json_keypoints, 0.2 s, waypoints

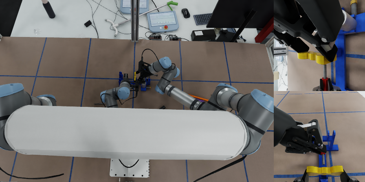R 567 -26 102, 1 64 -77, 100 -3 -1, 72. L 563 47 82, 70 -1 -71, -71 2 -70, 13. Camera -153 -25 1505, 40 -1 -92, 2 -100 1
{"right": {"points": [565.5, -103.0, 194.2, 521.2, -24.5, 102.7, 613.0, -27.2, 102.0]}, "left": {"points": [478.6, 47.8, 167.7, 551.1, 47.0, 70.6, 574.9, 46.5, 94.2]}}

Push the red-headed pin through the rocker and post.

{"right": {"points": [564.9, -103.9, 187.6, 541.2, -25.2, 96.3, 593.4, -26.8, 96.4]}, "left": {"points": [478.6, 47.8, 167.7, 555.9, 46.9, 75.4, 570.1, 46.6, 89.4]}}
